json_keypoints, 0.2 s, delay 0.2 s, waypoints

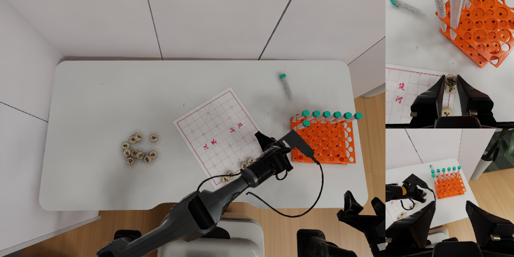R 164 -351 273, 72 -17 -67, -24 -97 -2, 67. L 335 -207 52, 30 -34 -89, -77 -64 -2, 25. Camera 210 92 938, 22 0 -98, -1 -100 0
{"right": {"points": [77.3, -330.2, 353.2, 174.5, -308.3, 273.3, 153.1, -392.7, 271.8]}, "left": {"points": [298.8, -166.2, 158.6, 317.9, -220.9, 51.2, 352.1, -192.3, 52.0]}}

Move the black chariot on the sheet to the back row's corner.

{"right": {"points": [76.6, -330.4, 352.6, 174.5, -307.7, 273.6, 153.3, -392.9, 271.8]}, "left": {"points": [298.5, -166.6, 159.3, 324.7, -213.2, 51.4, 340.0, -200.4, 51.4]}}
